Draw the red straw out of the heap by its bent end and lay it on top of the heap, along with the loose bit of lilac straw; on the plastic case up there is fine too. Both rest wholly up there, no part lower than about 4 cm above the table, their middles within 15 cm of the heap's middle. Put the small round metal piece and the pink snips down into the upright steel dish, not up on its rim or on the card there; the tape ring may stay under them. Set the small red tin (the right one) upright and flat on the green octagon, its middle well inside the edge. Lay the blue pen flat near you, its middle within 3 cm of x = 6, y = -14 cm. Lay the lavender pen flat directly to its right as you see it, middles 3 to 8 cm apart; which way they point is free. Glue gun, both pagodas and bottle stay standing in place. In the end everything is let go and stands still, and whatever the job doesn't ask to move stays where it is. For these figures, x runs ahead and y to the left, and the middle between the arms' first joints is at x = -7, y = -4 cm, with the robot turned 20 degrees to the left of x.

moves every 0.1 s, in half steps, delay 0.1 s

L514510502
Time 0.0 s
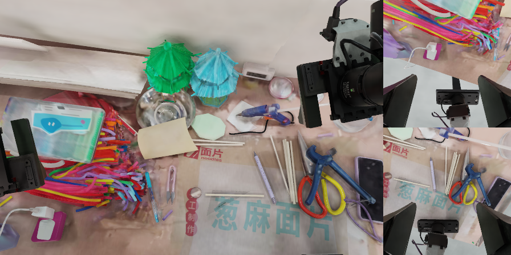C567 R561628314488590542598503522087 L428627284491589545598500519087

L529520506496498499500
L554530520500496498495
L572526533506492499495
L592546530503488496490
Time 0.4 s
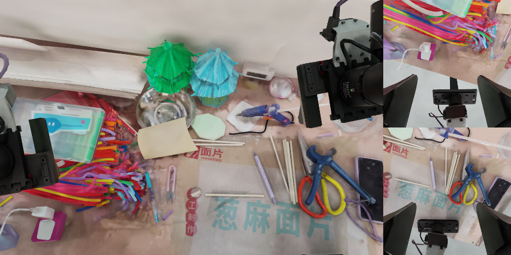C567 R561628314488590542598503522087 L436633287494591542599499516083

L603564526497482495492
L610584519491478493490
L611590517487476492494
L608592519487474490491
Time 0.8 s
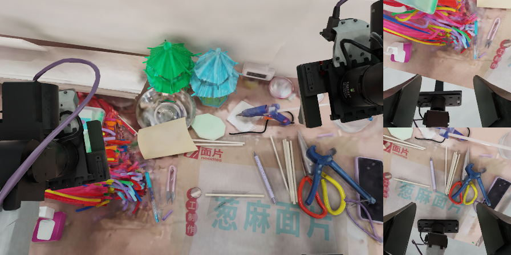C567 R561628314488590542598503522087 L456646289497594535599497517071

L610596521485474490494
L610604521481476491490
L612604519479476491493
L616596524481478491491
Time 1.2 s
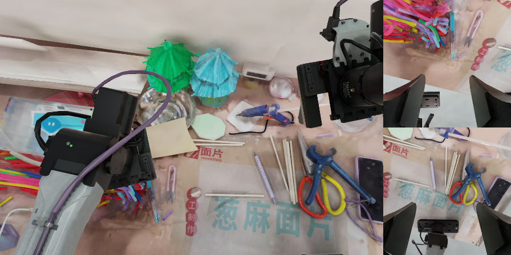C567 R561628314488590542598503522087 L475663292500597524597494523059

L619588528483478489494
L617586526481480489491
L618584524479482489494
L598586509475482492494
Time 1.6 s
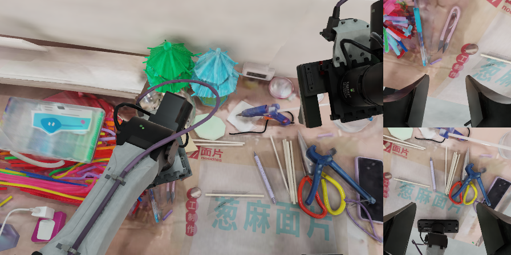C567 R561628314488590542598503522087 L493679295500599513596496529049

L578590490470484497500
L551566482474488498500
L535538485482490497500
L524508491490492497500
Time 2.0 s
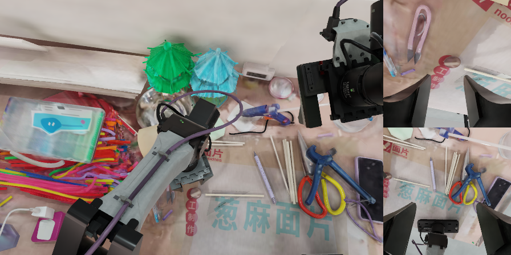C567 R561628314488590542598503522087 L502693295500600501594500534046

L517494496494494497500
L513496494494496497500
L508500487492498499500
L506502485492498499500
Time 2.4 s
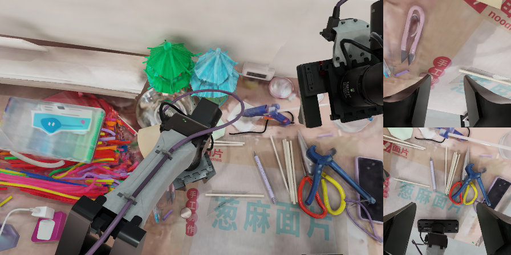C567 R561628314488590542598503522087 L503692296501600503594498535046

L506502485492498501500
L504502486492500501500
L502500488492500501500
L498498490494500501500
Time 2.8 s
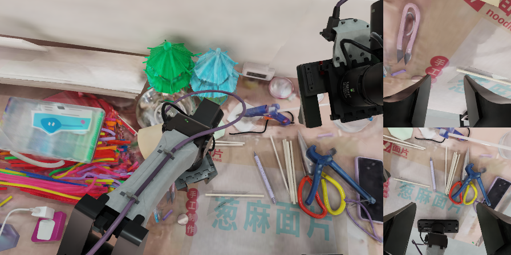C567 R561628314488590542598503522087 L504693295502600501593498536046

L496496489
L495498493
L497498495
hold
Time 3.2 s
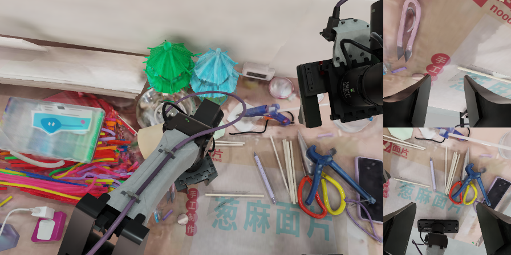C567 R561628314488590542598503522087 L504692294501600499593499536046

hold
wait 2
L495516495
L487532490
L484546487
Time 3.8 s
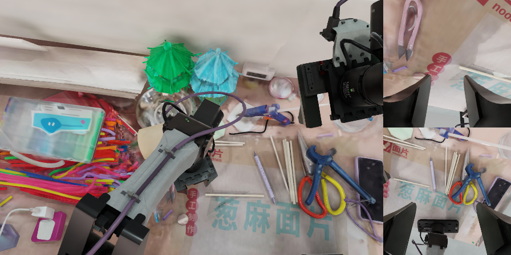C567 R561628314488590542598503522087 L503694293501600498593500536046

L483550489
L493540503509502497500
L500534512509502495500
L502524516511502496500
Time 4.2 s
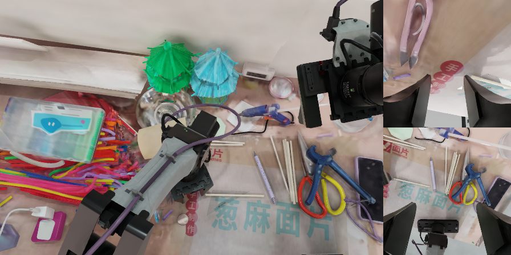C567 R561628314488590542598503522087 L502700290500600496593502536046

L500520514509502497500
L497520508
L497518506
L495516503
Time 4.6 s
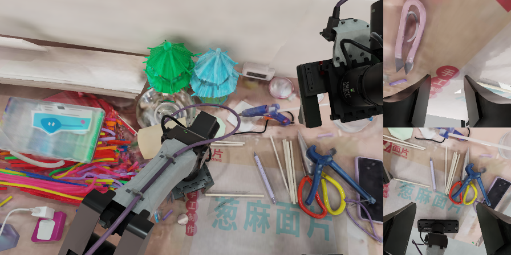C567 R561628314488590542598503522087 L502701291501600498593500536046

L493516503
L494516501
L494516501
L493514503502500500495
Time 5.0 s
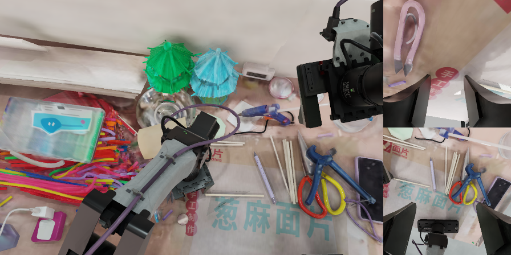C567 R561628314488590542598503522087 L502701291501600498593500536046

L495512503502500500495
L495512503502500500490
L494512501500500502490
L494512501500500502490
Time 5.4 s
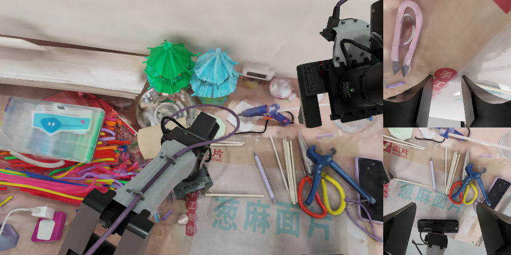C567 R561628314488590542598503522087 L503701291502600499593498536035

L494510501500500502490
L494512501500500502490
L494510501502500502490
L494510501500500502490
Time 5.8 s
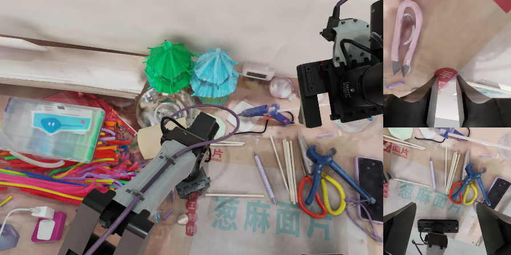C567 R561628314488590542598503522087 L503701291503600499593498536022

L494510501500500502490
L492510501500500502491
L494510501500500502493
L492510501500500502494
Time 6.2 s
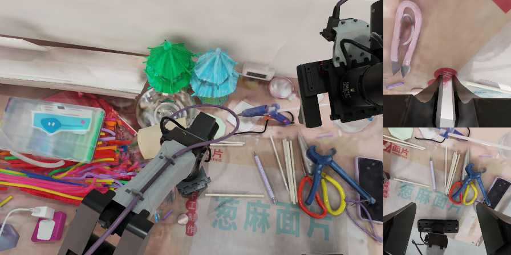C567 R561628314488590542598503522087 L503701291503600499593497536009

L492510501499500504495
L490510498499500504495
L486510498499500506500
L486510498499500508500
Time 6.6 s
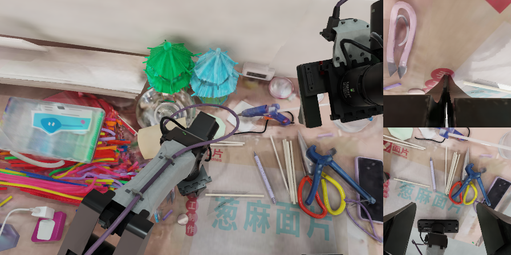C567 R561628314488590542598503522087 L504701292505600499593496536000

L486510498499500508500
L488486498501500506509
L488464500501500506509
L487412492512502502526
L489360482521502495520
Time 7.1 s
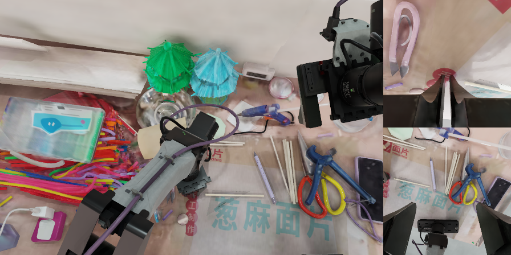C567 R561628314488590542598503522087 L503701291503600499593498536015

L474388445514502500525
L453442408501502508514
L447500395485500516513
L455520408481500517506
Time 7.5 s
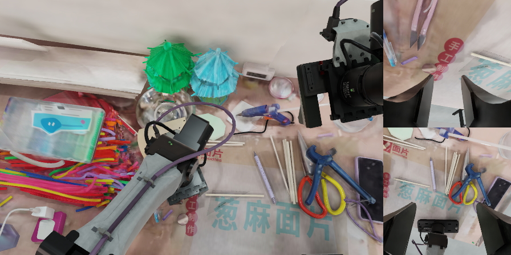C567 R561628314488590542598503522087 L497692282502600502594497535041

L479496452493500509500
L493476481
L501466496506498499500
L501466496506498499500
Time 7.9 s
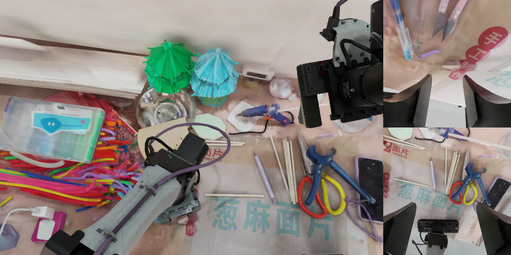C567 R561628314488590542598503522087 L494696276498600496594503534044

L501468496
L501468496
L501472494
L499482494
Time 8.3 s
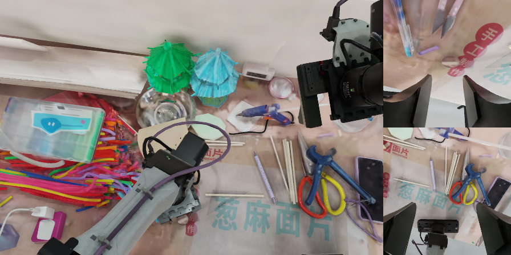C567 R561628314488590542598503522087 L495692276499600499594501535044

L501492496
L500496502
L503496505
L503496507
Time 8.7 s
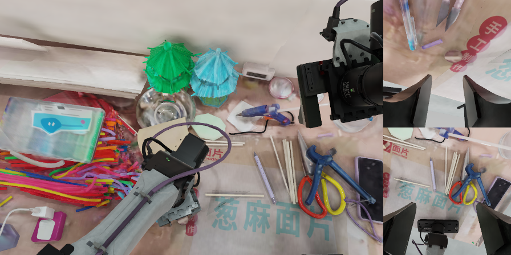C567 R561628314488590542598503522087 L494692275498600498593503535044

L503498507
L503498505
L503500505
L501500504
hold
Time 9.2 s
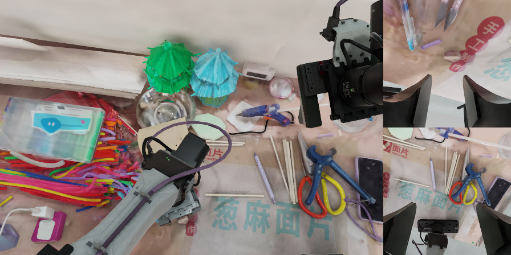C567 R561628314488590542598503522087 L494691275499600498593502535044

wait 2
L502520500
L504540501501500496500
L506556501
L507566497499500494500
L506564501
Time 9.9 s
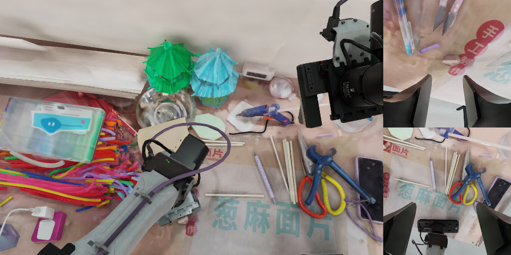C567 R561628314488590542598503522087 L494695276499600500593501536044

L508558501
L508546501
L506536499
L503530496
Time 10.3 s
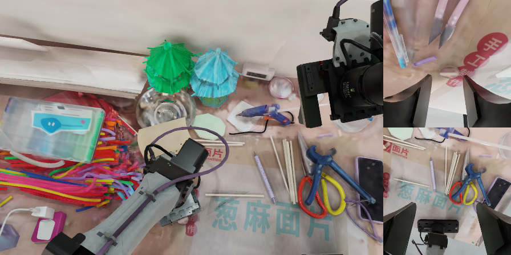C567 R561628314488590542598503522087 L495699277500600501593499536044

L501530492
L500530490
L498528488494500499500
L498526488494500499500
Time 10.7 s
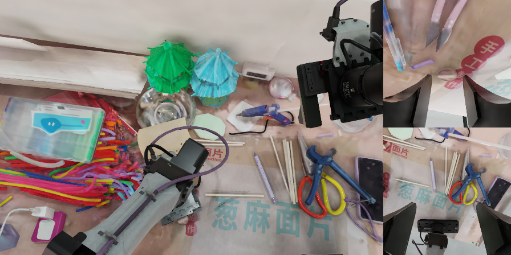C567 R561628314488590542598503522087 L495700277501600502593499536044

L498526488494500499500
L499522492494500499495
L503516496496500497495
L501514496496500499490
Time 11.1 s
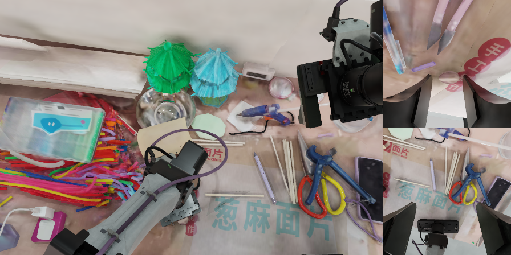C567 R561628314488590542598503522087 L495701276501600501593499536040

L499514494496502501490
L499514494496502501490
L499514494496500501490
L497514495498500502490
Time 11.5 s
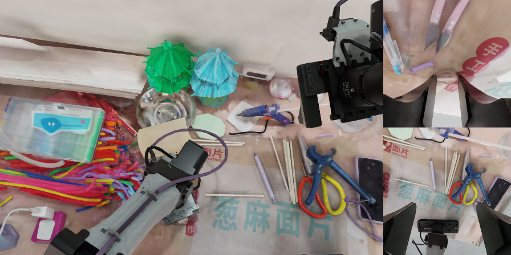C567 R561628314488590542598503522087 L496701276501600501593498536028

L497514495498500502490
L497514495498500502495
L497514495498500502495
L497514493498500502495
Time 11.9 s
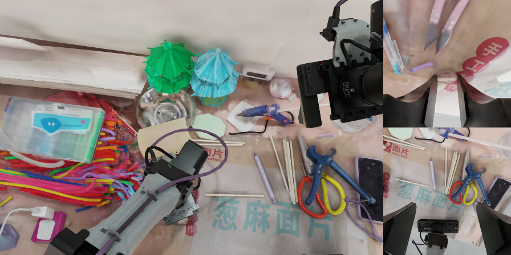C567 R561628314488590542598503522087 L496701276502600501593498536028

L497514493496500501505
L495514493
L495514493
L497514493
L500490498500502500500
L503468505
L516406529513500492500
L530346553524500486500
L513332573534502489500
L485344573537506496500
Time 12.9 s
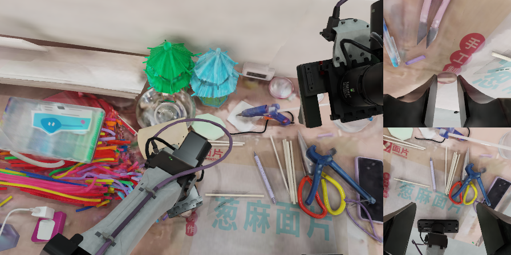C567 R561628314488590542598503522087 L501688285507599510593490535028

L458392591544510503500
L443428621555512508500
L445430651571514509500
L454414679586516505500
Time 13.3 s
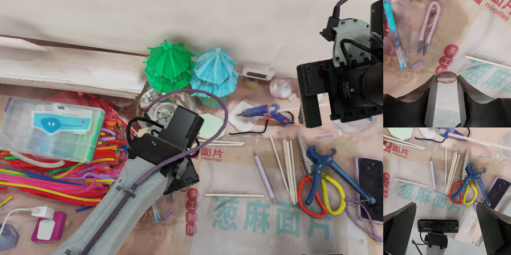C567 R561628314488590542598503522087 L495680298507596527594485530028

L457408688590518504500
L457406688589516503500
L457426674580516506500
L457446661574514507500
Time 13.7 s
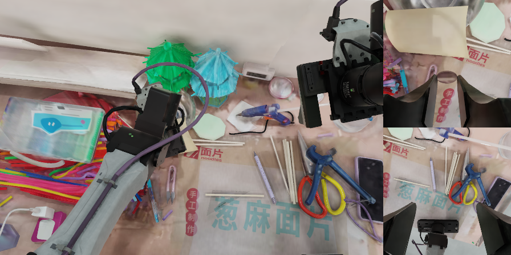C567 R561628314488590542598503522087 L488673323510581558596476516028

L459496625549514511500
L460530593530512513500
L471520570523512510500
L483502556523510506500
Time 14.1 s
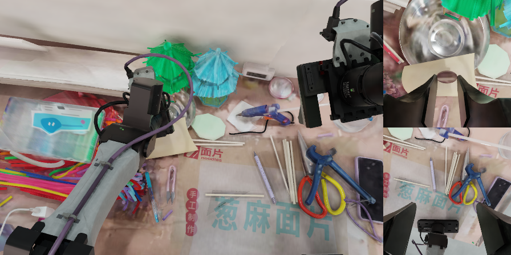C567 R561628314488590542598503522087 L481682335507575565598481511028

L495472548524510502500
L500460540522508499500
L499458532520506499500
L498462528516504498500
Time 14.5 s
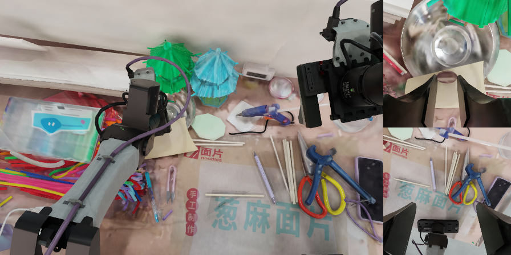C567 R561628314488590542598503522087 L481684338508573568598482507028

L498464526516502498500
L498464524514502498500
L499466522514502498500
L500470516510502498500
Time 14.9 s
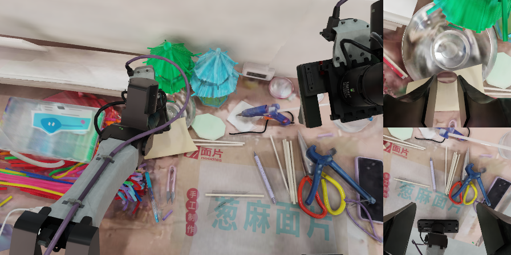C567 R561628314488590542598503522087 L480682340509571570598482506028

L502474512509502497500
L503478509506500499500
L503480507
L501482504
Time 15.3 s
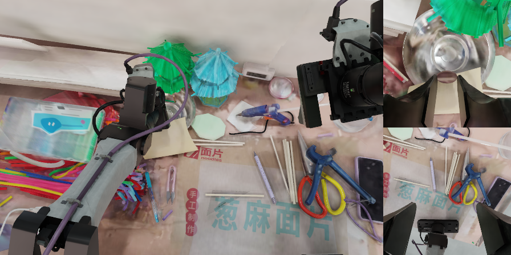C567 R561628314488590542598503522087 L480682341510570571598481505028

L501482504
L501482504
L501484504
L500488502
L500496498
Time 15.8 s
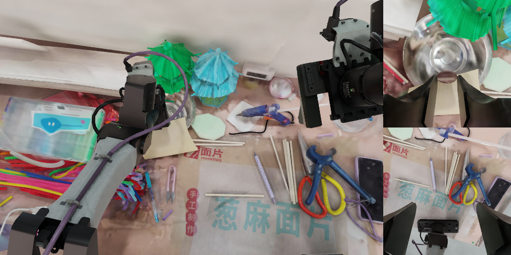C567 R561628314488590542598503522087 L480679342510568573598481504028

hold
L501504496
L501504496
L501504496
L501504496
L501504496
L500504498
L498504498
L498504498
L499518506
L498532514
L496552526
L497572536
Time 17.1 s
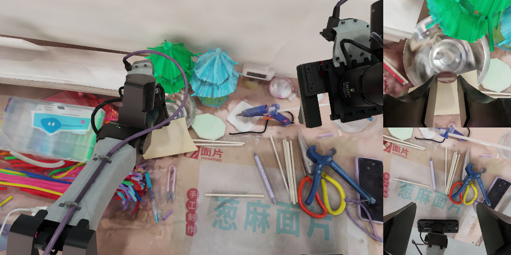C567 R561628314488590542598503522087 L481679342510567574598481504028

L494584538
L491578535
L491556535
L493542535
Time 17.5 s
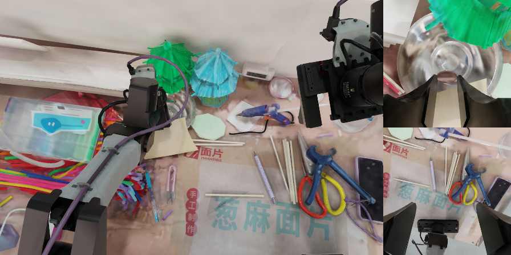C567 R561628314488590542598503522087 L480689345509569572598481505028

L496532528
L495530519
L494528515
L494528513
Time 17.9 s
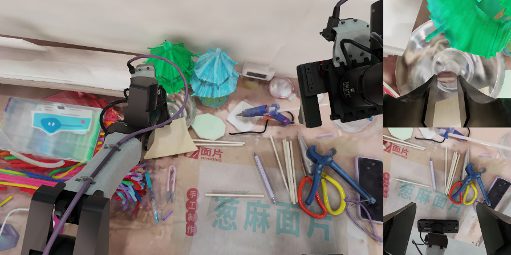C567 R561628314488590542598503522087 L480689347509567573598481505028

L494530511
L495528507
L498518502500502500514
L502504502502502500509
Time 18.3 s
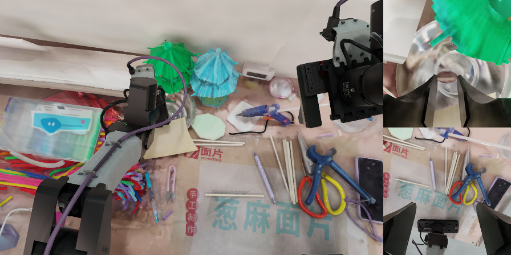C567 R561628314488590542598503522087 L479693348509569572598481506031

L504498503502502498506
hold
L501504496
L499504496
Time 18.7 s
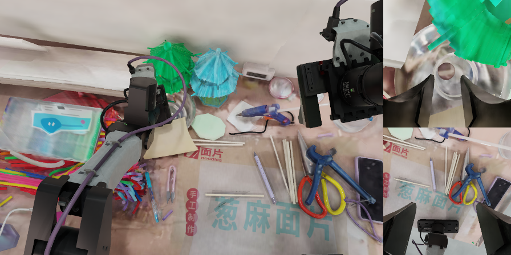C567 R561628314488590542598503522087 L480692349510567573598481504037

L499504496
L499504496
L499504496
L499504496
L499504496
L499504496
L499504496
L499504496
L499504496
L499502496
hold
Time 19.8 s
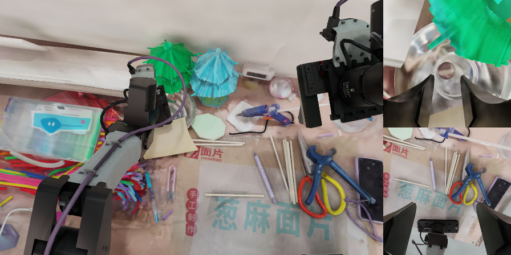C567 R561628314488590542598503522087 L480693349510568573598481504037

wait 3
L501476492
L502454484502500500500
L504390474512500498500
L507324469525500496500
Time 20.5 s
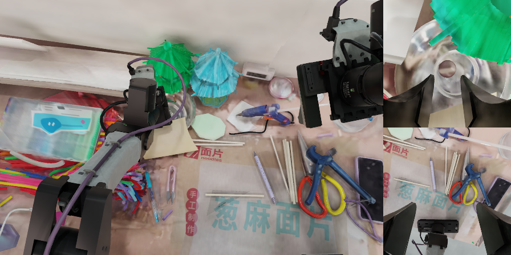C567 R561628314488590542598503522087 L479691347510568572598481505037

L517334458517502496500
L526380447500504500500
L532460434473506506500
L539504427454510511500
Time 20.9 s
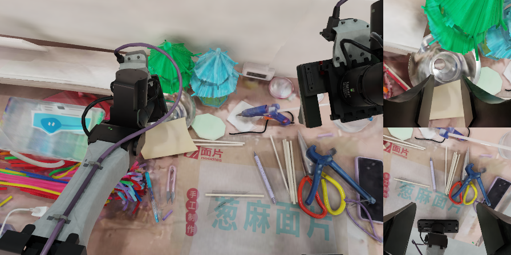C567 R561628314488590542598503522087 L481670342512563577598479501037

L537530400439514515500
L533552378426516519500
L529594338408516522500
L525616310395518526500
